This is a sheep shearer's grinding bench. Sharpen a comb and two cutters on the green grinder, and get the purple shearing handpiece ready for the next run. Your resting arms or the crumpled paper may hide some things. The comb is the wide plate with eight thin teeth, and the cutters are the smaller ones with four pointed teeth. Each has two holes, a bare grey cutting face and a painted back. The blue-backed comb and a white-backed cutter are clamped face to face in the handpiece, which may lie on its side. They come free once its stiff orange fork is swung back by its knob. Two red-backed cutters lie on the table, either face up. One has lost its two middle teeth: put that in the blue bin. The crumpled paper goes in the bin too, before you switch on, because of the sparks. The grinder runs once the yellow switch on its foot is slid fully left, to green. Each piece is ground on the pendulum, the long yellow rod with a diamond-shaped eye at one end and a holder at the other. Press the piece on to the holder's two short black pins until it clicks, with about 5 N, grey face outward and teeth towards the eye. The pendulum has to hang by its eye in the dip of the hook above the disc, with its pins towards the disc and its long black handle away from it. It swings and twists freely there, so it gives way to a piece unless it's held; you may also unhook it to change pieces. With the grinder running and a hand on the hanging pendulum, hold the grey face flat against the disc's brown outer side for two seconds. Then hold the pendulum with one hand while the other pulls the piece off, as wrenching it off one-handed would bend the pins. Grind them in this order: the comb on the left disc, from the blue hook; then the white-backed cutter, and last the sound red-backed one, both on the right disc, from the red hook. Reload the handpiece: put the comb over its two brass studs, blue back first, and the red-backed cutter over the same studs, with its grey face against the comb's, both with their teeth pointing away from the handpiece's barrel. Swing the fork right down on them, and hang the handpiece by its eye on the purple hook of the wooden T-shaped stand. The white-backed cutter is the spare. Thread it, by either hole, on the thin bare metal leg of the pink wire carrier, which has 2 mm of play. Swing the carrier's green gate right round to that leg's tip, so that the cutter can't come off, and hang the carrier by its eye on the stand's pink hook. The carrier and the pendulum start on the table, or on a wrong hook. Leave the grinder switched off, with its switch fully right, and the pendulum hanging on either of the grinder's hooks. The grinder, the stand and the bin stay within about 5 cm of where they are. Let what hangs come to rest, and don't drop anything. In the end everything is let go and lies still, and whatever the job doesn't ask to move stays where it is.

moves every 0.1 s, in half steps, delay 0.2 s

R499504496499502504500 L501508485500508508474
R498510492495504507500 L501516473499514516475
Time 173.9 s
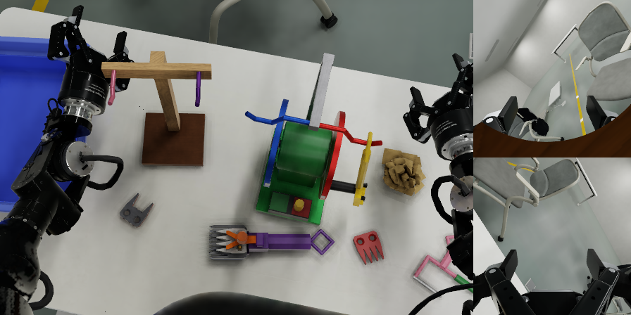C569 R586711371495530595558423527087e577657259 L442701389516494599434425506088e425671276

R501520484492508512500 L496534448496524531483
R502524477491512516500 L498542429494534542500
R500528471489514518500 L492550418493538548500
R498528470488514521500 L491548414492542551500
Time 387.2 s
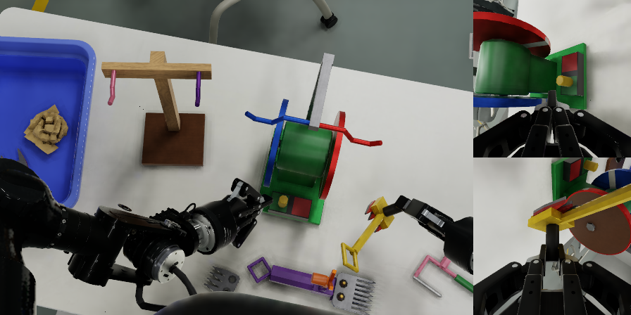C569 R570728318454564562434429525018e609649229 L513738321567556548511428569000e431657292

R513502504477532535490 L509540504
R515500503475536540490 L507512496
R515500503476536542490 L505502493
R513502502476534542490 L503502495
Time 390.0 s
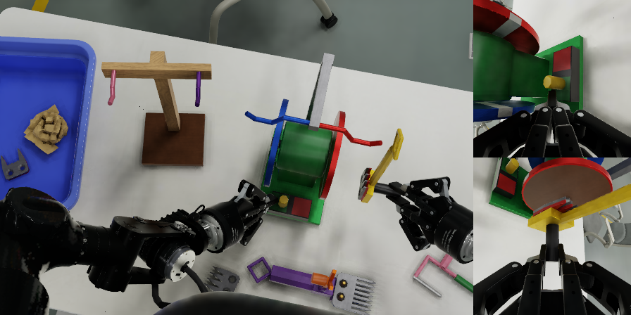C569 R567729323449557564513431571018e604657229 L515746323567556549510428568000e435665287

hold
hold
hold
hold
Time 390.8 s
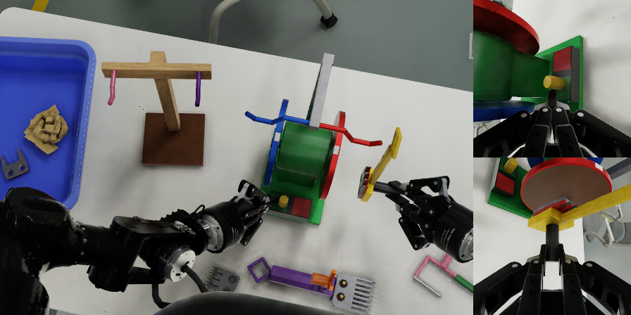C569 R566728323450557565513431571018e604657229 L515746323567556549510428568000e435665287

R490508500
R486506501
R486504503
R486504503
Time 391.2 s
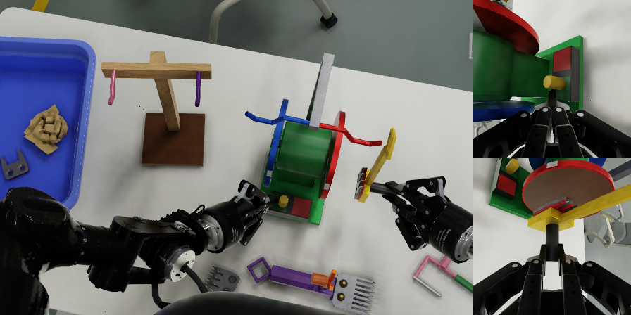C569 R565729323450558565512431571018e604657229 L515746323567556549510428568000e435665287

R484504503
R485502505
R485504505
R487504505
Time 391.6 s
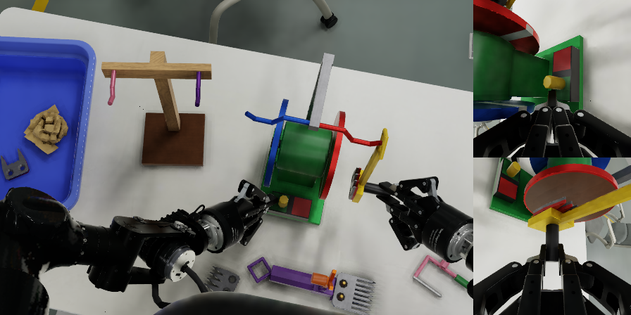C569 R563730324450558565512431572018e603658230 L515746323567556549510428568000e435665287

R487504505
R489504506
R487504505
R489506504
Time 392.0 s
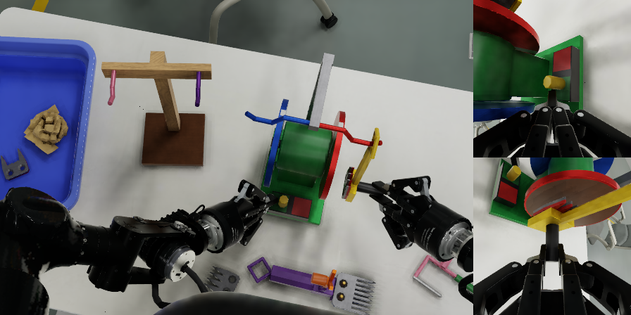C569 R560731324450558564512431571018e601659230 L515746323567556549510428568000e435665287

R489506504
R489506504
R487504505
R491502504
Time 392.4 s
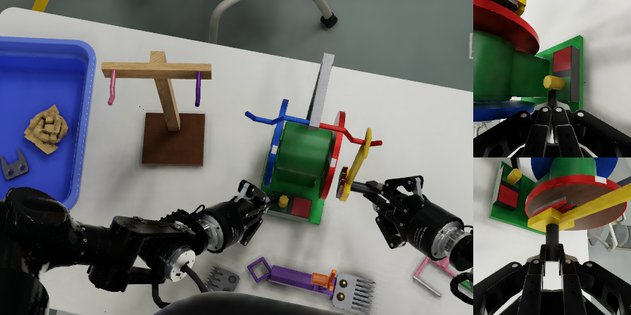C569 R558732325450558564512431571018e600660231 L515746323567556549510428568000e435665287

R496506503
R501512504
R498514502
R496512503
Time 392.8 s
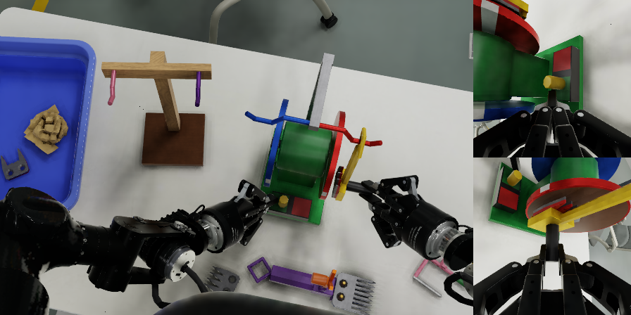C569 R557733325450558565512431571018e599661232 L515746323567556549510428568000e435665287

R496512501
R496512503
R498508500
R500506498
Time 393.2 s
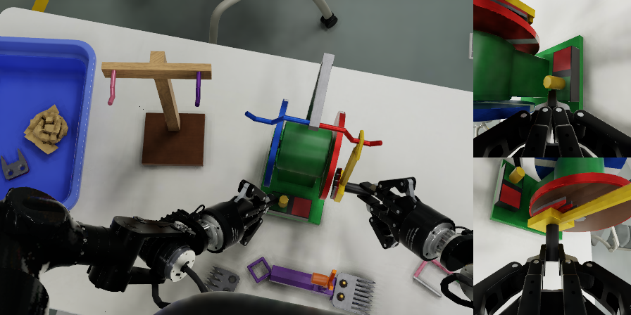C569 R556736326450558565513431571018e597662233 L515746323567556549510428568000e435665287

R500500500500500500490
hold
hold
hold
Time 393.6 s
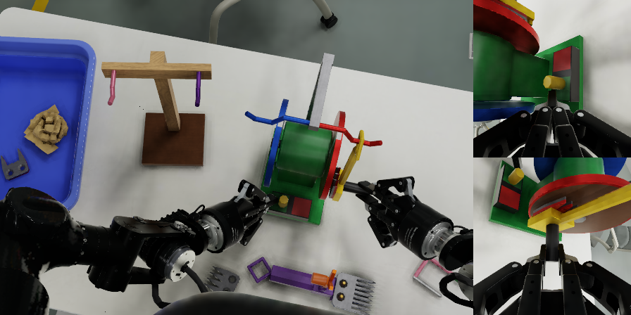C569 R556736326450557565513431571018e597663233 L515746323567556549510428568000e435665287

hold
hold
hold
hold
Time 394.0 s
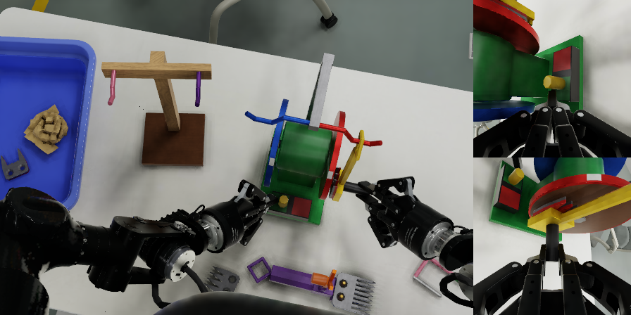C569 R556736326450557565513431571018e597663233 L515746323567556549510428568000e435665287

hold
hold
hold
hold
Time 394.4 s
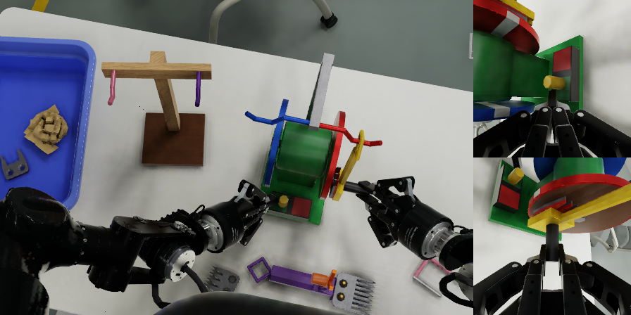C569 R556736326450557565513431571018e597663233 L515746323567556549510428568000e435665287

hold
R496502501
R494504501501500504490
R494504501
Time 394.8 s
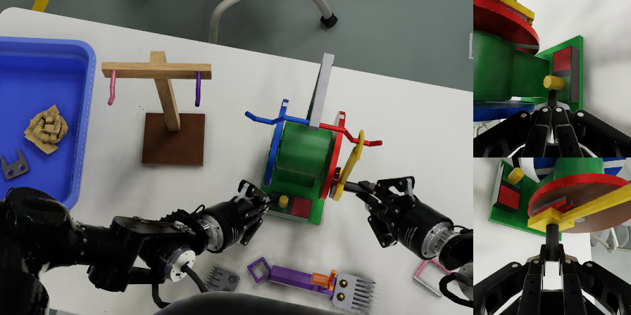C569 R556736326450557565513431571018e597663233 L515746323567556549510428568000e435665287

R496504501
R498502500500500502490
R498502500
hold
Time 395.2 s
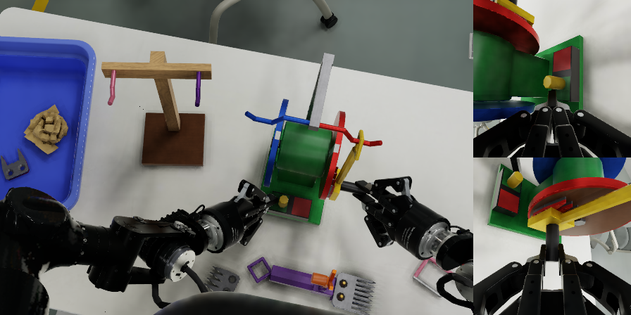C569 R554736326449556565514430570018e596663234 L515746323567556549510428568000e435665287

hold
hold
hold
hold
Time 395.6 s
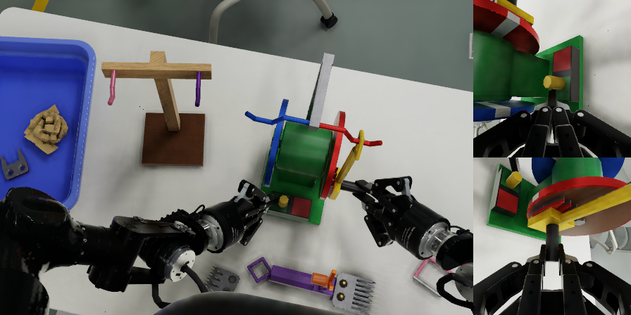C569 R554736327449555566515430570018e595663234 L515746323567556549510428568000e435665287

hold
hold
hold
hold
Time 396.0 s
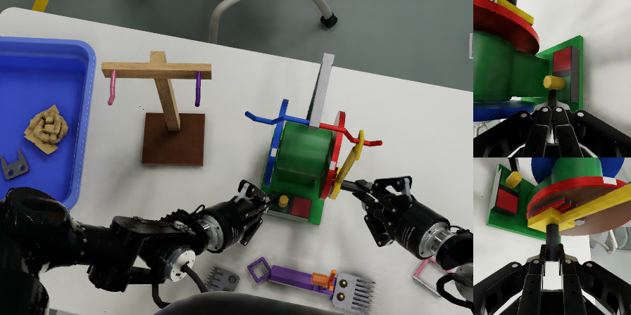C569 R554736327449555566515430570018e595663234 L515746323567556549510428568000e435665287

hold
hold
hold
hold
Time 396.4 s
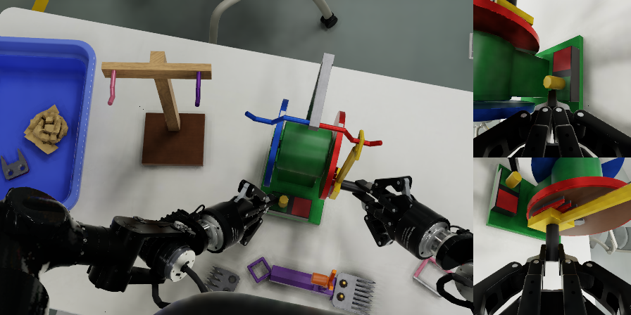C569 R554736327449555566515430570018e595663234 L515746323567556549510428568000e435665287

hold
hold
hold
hold
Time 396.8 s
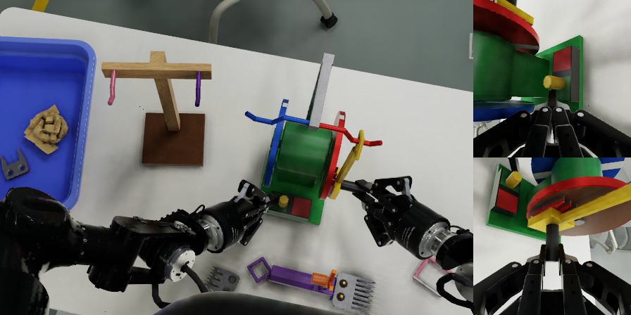C569 R554736327449555566515430570018e595663234 L515746323567556549510428568000e435665287

hold
hold
hold
hold
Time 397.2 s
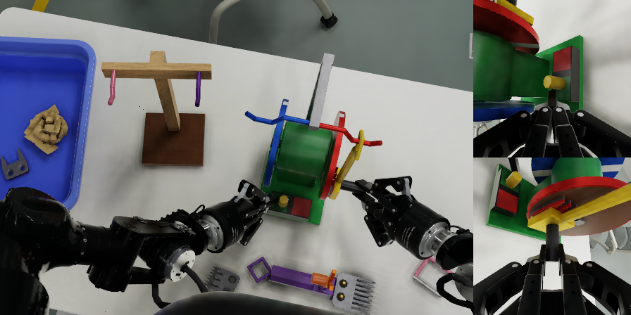C569 R554736327449555566515430570018e595663234 L515746323567556549510428568000e435665287

hold
hold
hold
hold
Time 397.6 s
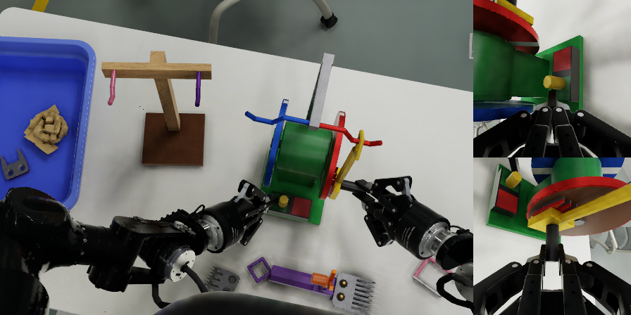C569 R554736327449555566515430570018e595663234 L515746323567556549510428568000e435665287

hold
hold
hold
hold
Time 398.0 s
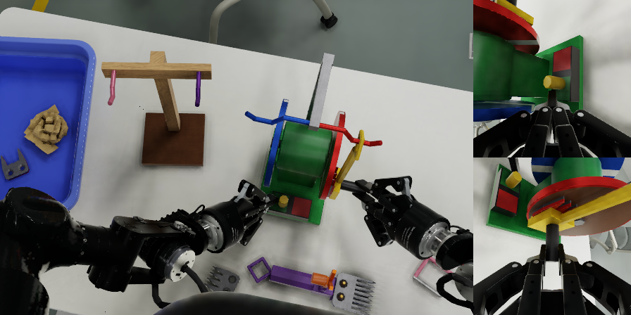C569 R554736327449555566515430570018e595663234 L515746323567556549510428568000e435665287

hold
hold
hold
hold
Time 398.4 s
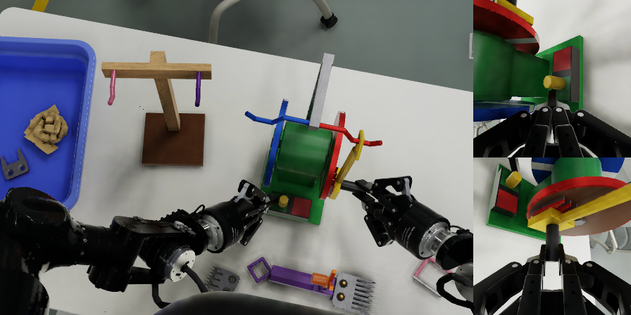C569 R554736327449555566515430570018e595663234 L515746323567556549510428568000e435665287

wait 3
R498502498
R496502499500500502490
R496502499
R496502499
R496502499
R496502499
R496502499
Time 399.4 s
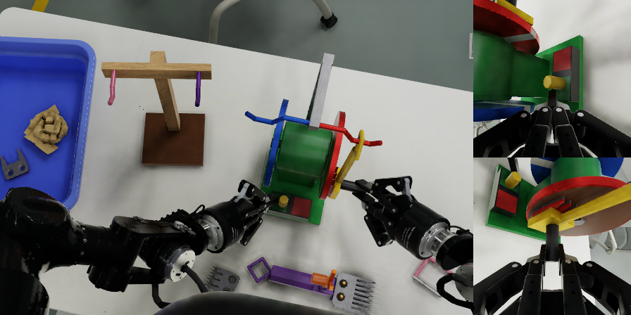C569 R554736327448554566516430570018e595664234 L515746323567556549510428568000e435665287

R496502499
R495502497
R495502497
R495502497
R495502497
R495502497
R495502497
R495502497
R495502497
R495502497
R495502497
R495502497
R495502497
R495502497
R495502497
R495502497
R495502497
R495502497
R495502497
R495502497
R495502497
R495502497
R495502497
R495502497
R495502497
R495502497 L507498496
R495502497 L515496493
R495502497 L525496491
R495502497 L531496492
R495502497 L535496491
R495502497 L533496491
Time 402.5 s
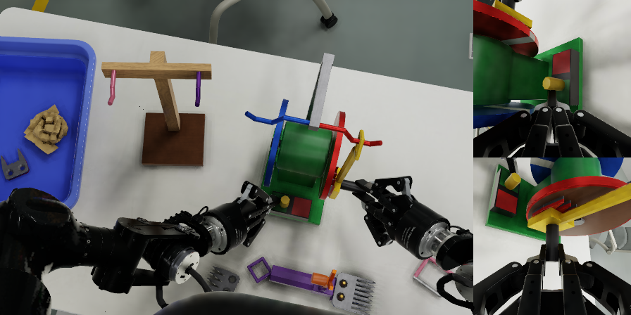C569 R554736327448554566516430570018e595664234 L517747323566556549510428568000e436666287

R495502497 L527496493
R495502497 L524496495
R495502497 L518496496
R495502497 L514496497e500508492
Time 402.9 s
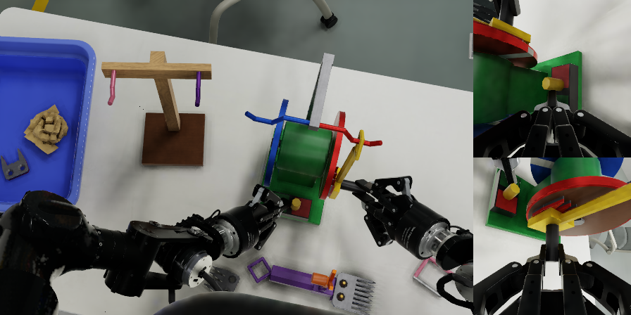C569 R554736327448554566516430570018e595664234 L522747321567556549510428568000e439667286

R495502497 L510496498e498506492
R495502497 L507498496
R495502497 L507498494
R495502497 L507498494
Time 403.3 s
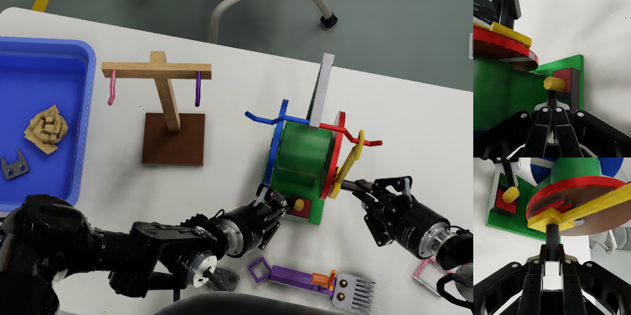C569 R554736327448554566516430570018e595663234 L523746322566556550510428568000e439668285

R495502497 L507498494
R495502497 L507498496
R495502497 L507498496
R495502497 L507498494
R504490497497500496490 L502498498
R513478495498500492490 L496500499
R524474495 L491492498
R534480497 L487484496
R538482496 L487476495
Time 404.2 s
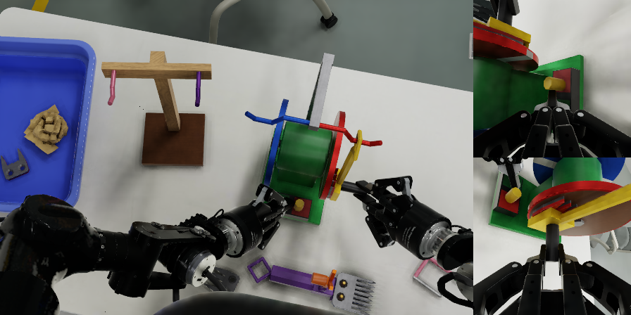C569 R555734326450557565513431571018e598662232 L523746321567556549510428569000e439668285

R538476494 L487472498
R538476494 L491470496
R536482495 L489470498
R528488498 L492480502
